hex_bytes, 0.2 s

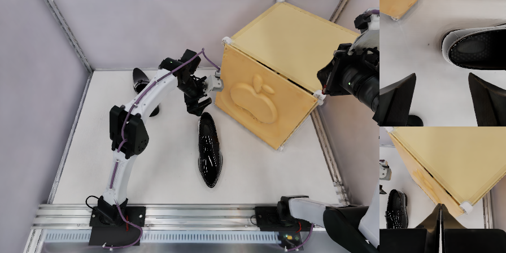R 303 381 367, -6 37 93, 100 -1 7, 0. L 20 721 521, 55 83 3, 8 -2 -100, 74. Camera 859, -2 86 51, 100 3 0

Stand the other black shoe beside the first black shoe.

800800800800800800FFF6ED78674984B7687DE21D
